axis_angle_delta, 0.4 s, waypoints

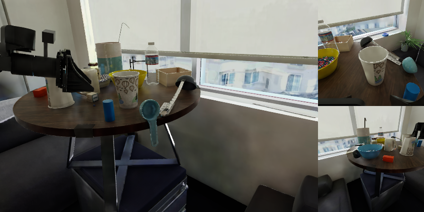R 409 -85 87, 84 -49 -22, -51 -85 -8, 74. Camera 68 -608 240, 75 55 -37, 58 -81 -3

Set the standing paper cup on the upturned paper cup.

position: 6.2 -3.5 -6.3; rotation: -0.53 0.52 -0.68 10.2
